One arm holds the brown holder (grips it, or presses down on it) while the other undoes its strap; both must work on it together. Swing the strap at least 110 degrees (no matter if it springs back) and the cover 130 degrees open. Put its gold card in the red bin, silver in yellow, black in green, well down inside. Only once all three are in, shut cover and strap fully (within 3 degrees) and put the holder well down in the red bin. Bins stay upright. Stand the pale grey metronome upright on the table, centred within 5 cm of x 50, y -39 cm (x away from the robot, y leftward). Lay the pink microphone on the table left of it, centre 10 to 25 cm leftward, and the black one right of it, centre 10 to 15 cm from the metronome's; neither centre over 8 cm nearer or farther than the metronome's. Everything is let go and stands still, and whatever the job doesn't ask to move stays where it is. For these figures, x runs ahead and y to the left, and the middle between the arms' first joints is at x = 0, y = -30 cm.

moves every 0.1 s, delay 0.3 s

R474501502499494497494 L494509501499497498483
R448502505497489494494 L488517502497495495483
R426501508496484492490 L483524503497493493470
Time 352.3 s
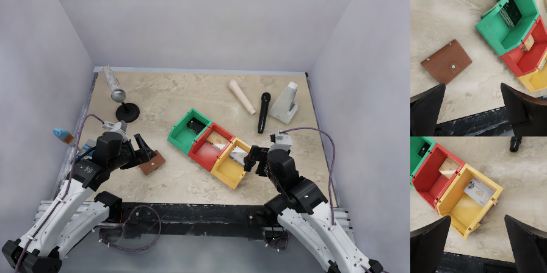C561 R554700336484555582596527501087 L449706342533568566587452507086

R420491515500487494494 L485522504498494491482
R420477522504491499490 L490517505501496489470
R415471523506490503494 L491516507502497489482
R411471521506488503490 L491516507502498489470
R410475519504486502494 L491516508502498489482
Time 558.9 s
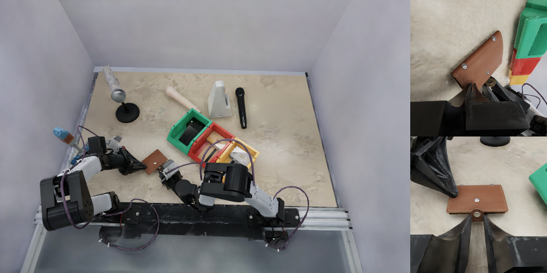C561 R459734338431508572573504569019 L442737343562568539555427539000

R501508498500500497490 L502501495499501497500
R501508498500500497490 L502500495499501497500
R501508498500500497490 L502500495499501497500
R501508498500499497490 L502500495499501497500
R501508498500500497490 L502500495499501497500
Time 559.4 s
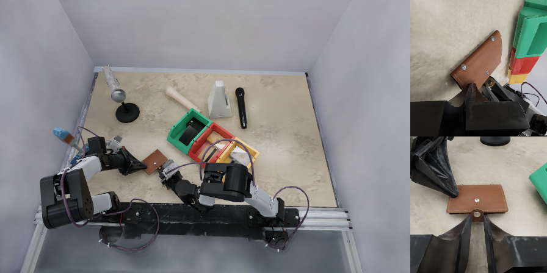C561 R459734338431508572572504569019 L442737343563567539555426538000

R501508498500500497490 L502500495499501497500
R501508498500500497490 L502500495499501497500
R501508498500500497490 L502500495499501497500
R501508498500499497490 L502500495
R501508499499500497490 L502500496
R501507499499499497490 L502500497
R501507499499499497490 L501500497
R501507498499499497490 L501500497
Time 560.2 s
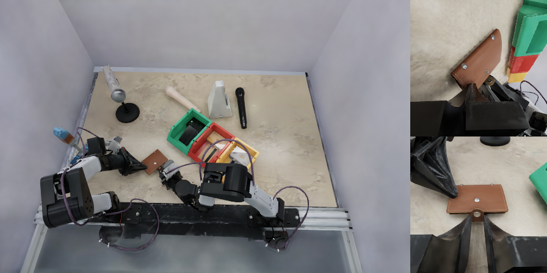C561 R459734338431508572573504569019 L442737343564566539554425538000

R501507499499499496490 L501500497
R501507498499499496490 L501500497
R501507498499499497490 L501500497
R501507498499499497490 L501500497
R501507499499499497490 L501500498
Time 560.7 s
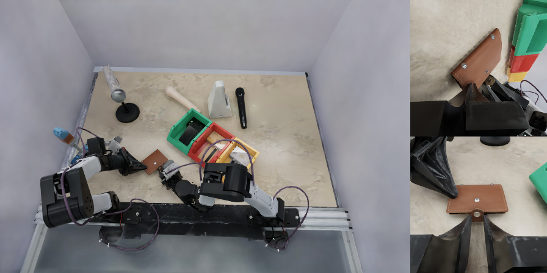C561 R459734338431508572573504569019 L442737343565566539554425537000

R501507499499499497490
R501507499499499497490
R501507498499499496490
R499503501494499491490 L501501499
R496498503489499486490
R495497503486499483490 L501502500
R494497504484499482490
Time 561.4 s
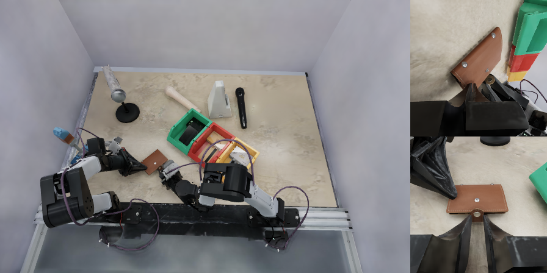C561 R459734338431508572573504569019 L442737342565566538554425538000

R496500504488498487514
R497500503491498492506 L500502501
R498498503492498494514 L500501501
R493483508494500499506 L499501502
R493479511490501494507 L499501503
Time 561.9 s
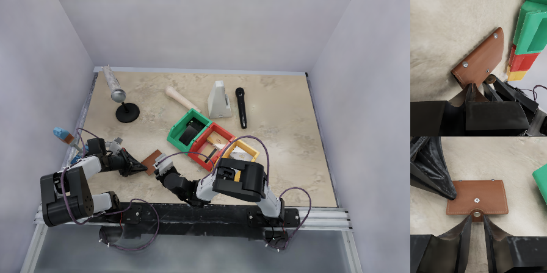C561 R459737337435534568572498570029 L443737342566566537553425539000

R493476511487501490500 L499501503
R492474513484501487500 L499501503
R493472515483501486500 L499501503
R493472516482502486500 L499501503
R493471518482503487500 L499500503
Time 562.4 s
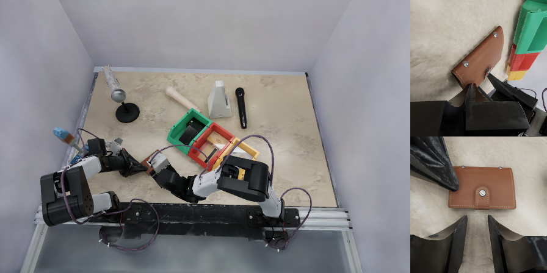C561 R457737337440551562571498571034 L443737342566565537553425539000

R492475518483503488500 L499500503
R494484517484503487500 L499500503
R498490514487502489500 L498500503
R498488514488502489500 L498501503
R496483516489503491500 L498500503
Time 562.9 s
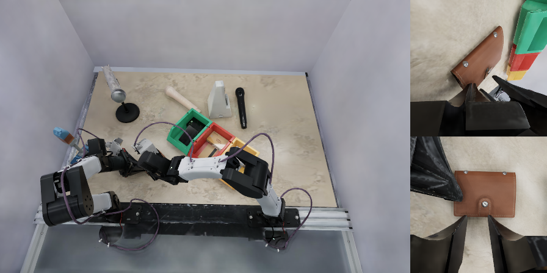C561 R453733340453575547571500571034 L443737342566565537553425539000

R492479518491503494500 L499501502
R494479518495503498500 L499501502
R497480517498503502500 L499501502
R496479517501503505500 L499501503
R490477519503503508500 L498500503
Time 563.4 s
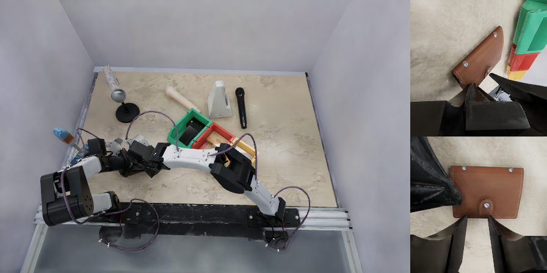C561 R453735340469589533571498571034 L443737342566565537553425539000

R486476521504503509500 L498500503
R485475522504504510500 L498500503
R485475522504504510500 L499501502
R484475523505504511500 L499500502
R483474523505503511500 L498500502
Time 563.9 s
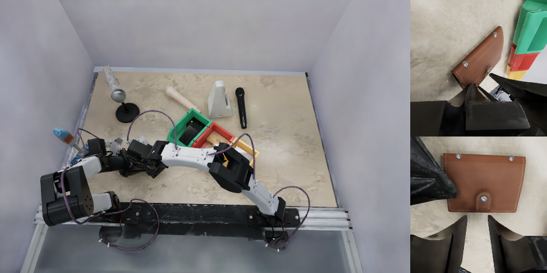C561 R456736338473592530570497571034 L443737342566565537553424539000

R483474523505503511500 L498500503
R482474523505503511500 L498500503
R483474523505503511500 L499500502
R483474523505503511500 L499501502
R483474523505503511500 L499500502
R483474523505503511500 L498500503
R483474523505503511500 L498500503
R483475522505503511500 L498500503
R485479516504502509500 L498500502
R488484509504501507500 L498500502
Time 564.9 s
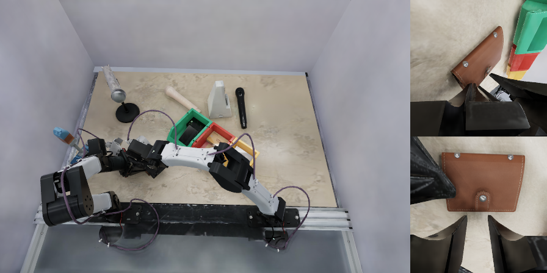C561 R456735340473591531571498570034 L443737342566565537553424539000

R491487503503500505500 L498500502
R492489502503499504500 L499501502
R493489502503500504500 L499501502
R493489502502500504500 L499500502
R493489502503500504500 L498500502
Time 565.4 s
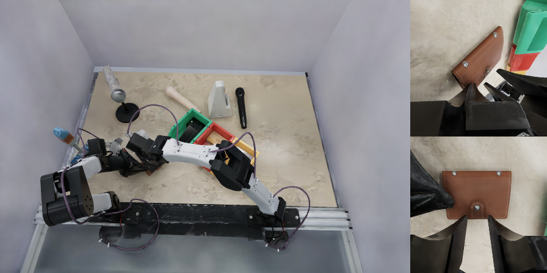C561 R454733343469589533573500568034 L443737342566565537553424539000

R493489502502499504500 L498500503
R493489503502500503491 L498500502
R492489504501500502491 L499500502
R491489505501500502483 L499500502
R494494505499501500489 L499500502
R499503504498501497485 L498500503
R502508503497501495492 L498501502
R503511502497501495493 L498500502
R503511501497501496500 L499500502
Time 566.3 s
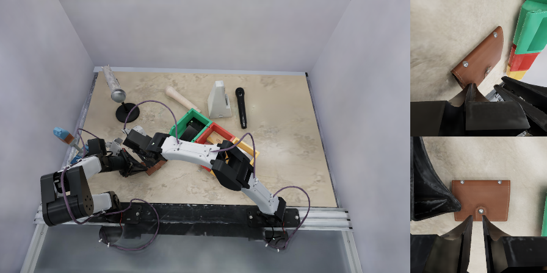C561 R450728345466587534573502568013 L443737342566565537553424539000

R502513500498501497500 L499500502
R502514500 L499500502
R501512500 L498501502
R501512500 L498501502
R500513500 L498501502
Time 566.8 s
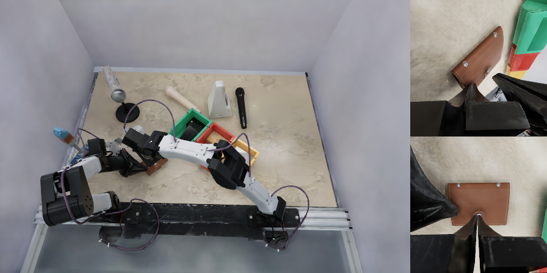C561 R450731346469589533574501568003 L443737342566565537552424539000

R500514500 L499500502
R500516501 L499500502
R501518500 L498500502
R502517500 L498500503
R503517499 L498500502
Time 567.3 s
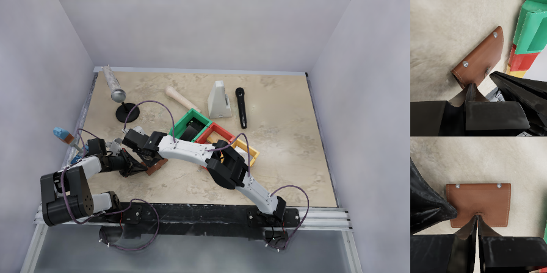C561 R450732347469589533574501568003 L443737342566565537552424539000

R503515499 L499500502
R503514499 L498500502
R503514499 L498500502
R503514499 L498500502
R504514499 L499500502
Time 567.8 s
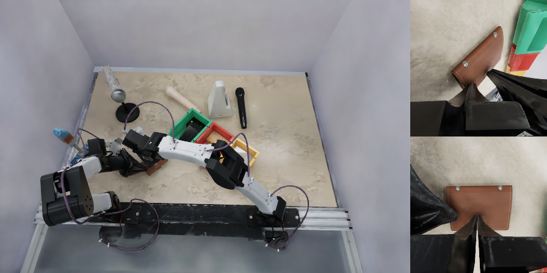C561 R450733347469589533574501568003 L443737342566565537552424539000

R504513499 L499500502
R503513499 L499501502
R504513499 L498500502
R504513499 L498500503
R504513499 L498500502
R504512499 L498500502
R504512499 L498500502
R503511499 L499500502
R503510499 L499500502
R503510499 L499500502
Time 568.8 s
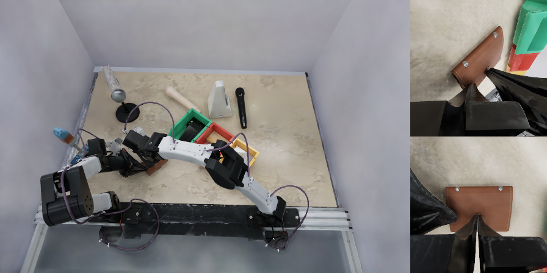C561 R450734347469589533574501567003 L443737342566565537552424539000

R503511499 L498500503
R503510499 L498500502
R503511499 L498500503
R503511499 L498500502
R503510499 L498500502
R503510499 L498500502
R503510499 L499500502
R503511499 L499500502
R503511499 L499500502
R503510499 L498500502
R503495498 L497496502
R503480498 L497491502
R507465497500501499500 L497486501
R510451496501502500500 L497482500
R530444492504506503500 L497481501502502502500
R550434489507509505500 L496481501503503503500
R566423488510513509500 L497485500507508508514
R565416492514515513500 L498488499511512511511
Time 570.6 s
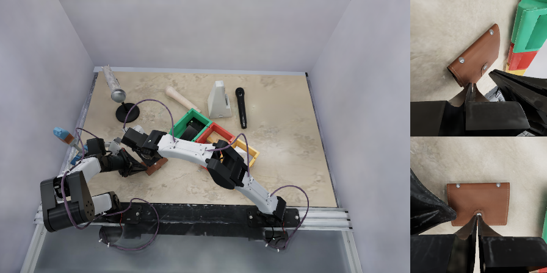C561 R452730346471590532575500567003 L443734341565565538553424538000

R565430497515517513500 L499491500516517516521
R570450500513518510500 L500493500519521518510
R579472503511519506500 L500494500521523520518
R586481507509519504500 L498494502522523521511
R589483510509520503500 L498494502522523522519
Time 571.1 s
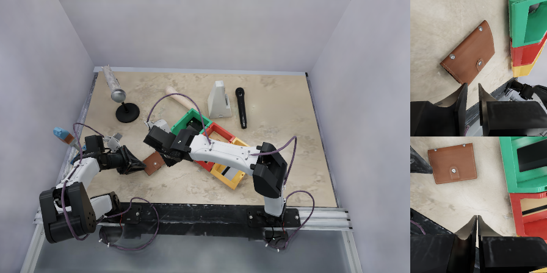C561 R479707339470584544584502555003 L442731341563567539566427520021

R589481510510520504500 L497493503522523522512
R590483507509519503500 L497493504523523522519
R594487504508519501500 L496493505523523522511
R596491505507519498500 L496493505523523522519
R596493506506519497500 L497493504523523522512
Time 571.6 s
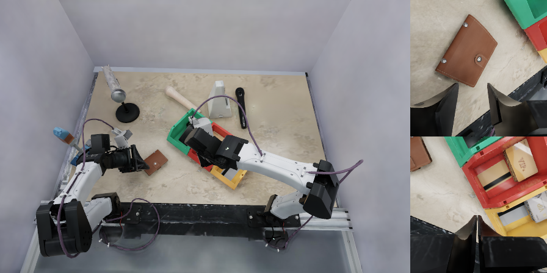C561 R512701339476579556594504535003 L443730340558571540581444482046

R596497510505518495500 L497494504523523522519
R594499512504516494500 L497494504523523522511
R589501515502514494500 L496496503522522522518
R582502519501511494500 L495498502522522522511
R576501523501509495500 L495500501515515517508
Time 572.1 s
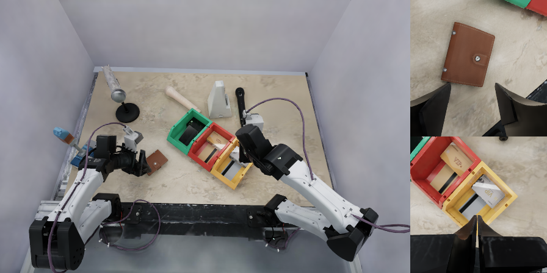C561 R549696344494572569600506502003 L444728341553572545580474446075

R571499529504507496500 L494502501509509512500
R569496535506506497500 L495502501504504507500
R570494540508506497500 L496502500501502504500
R545491533508501497500 L498502499500501503500
R521485525509495496500 L498502499
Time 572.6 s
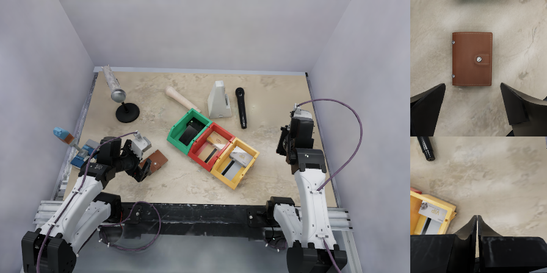C561 R585697350519572566595503470003 L444727342550571549571498430086

R501477518510491495500 L498502499
R497477515510492495500 L499501498
R498478512509494495500 L499501498
R498479511508495495500 L499501498
R498480509507496496500 L499501498
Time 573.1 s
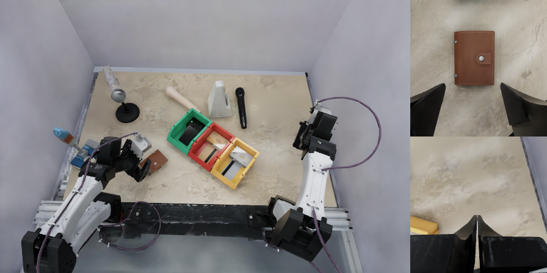C561 R597701355521574564594504465003 L444727342549572549571500429086

R498481509507496496500 L499501498
R498481509507496496500 L499501498
R498481509507496496500 L499501498
R498481509507496496500 L499501498
R498481509507496496500
R498482508506496496500
R499486507505497497500
